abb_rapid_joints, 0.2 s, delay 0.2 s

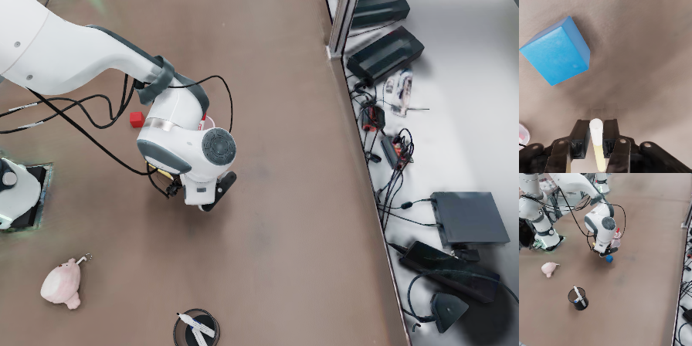R joints 4 27 -9 -120 19 119 21, 454 12 30, -40 26 -88, -62 -79 5, 14. Camera 648 -402 863, 3 45 -89, 100 -7 0
MoveAbsJ [3.8,27.4,-9.3,-119.8,19.4,119.5,20.7], vmax, fine, tool0;
g_MoveTo 14.0;

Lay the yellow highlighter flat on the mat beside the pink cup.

MoveAbsJ [1.7,28.1,-7.6,-119.4,21.2,120.4,18.9], vmax, fine, tool0;
g_MoveTo 0.0;
